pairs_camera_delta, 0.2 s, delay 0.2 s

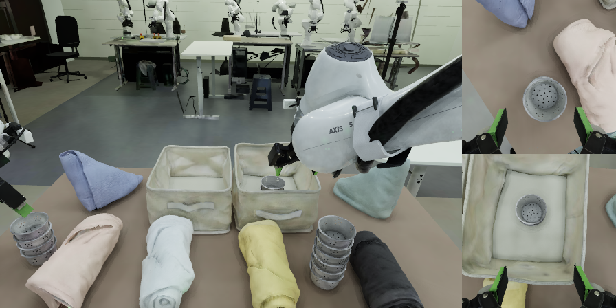R 160 43 718, -6 56 83, 99 -4 10, 87. L -464 112 625, 17 69 71, 85 27 -46, 86. Camera 562, 2 -88 -48

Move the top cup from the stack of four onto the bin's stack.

R: position x=+20 y=+17 z=-63 rotation rx=-1.5 ry=-1.0 rz=-0.6 | L: position x=+0 y=+0 z=+0
